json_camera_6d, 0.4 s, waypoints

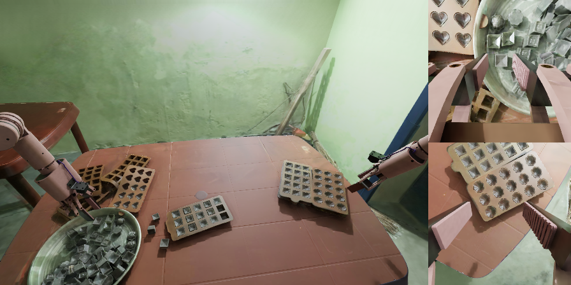R 446 128 640, -25 56 79, 77 -38 51, 69. L -386 220 645, 26 79 55, -5 58 -81, 35. Base. Camera 618, 0 -81 -58
{"right": {"position": [0.446, 0.128, 0.640], "rotation": [-0.587, -0.738, 0.331, 0.769, -0.382, 0.513], "gripper": 0.069}, "left": {"position": [-0.386, 0.220, 0.645], "rotation": [0.965, -0.182, -0.187, -0.048, 0.583, -0.811], "gripper": 0.035}, "base": [0.000, 0.000, 0.000]}

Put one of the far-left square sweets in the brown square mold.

{"right": {"position": [0.446, 0.128, 0.640], "rotation": [-0.587, -0.739, 0.330, 0.769, -0.381, 0.513], "gripper": 0.069}, "left": {"position": [-0.385, 0.254, 0.667], "rotation": [0.963, -0.189, -0.193, -0.050, 0.579, -0.814], "gripper": 0.035}, "base": [0.000, 0.000, 0.000]}
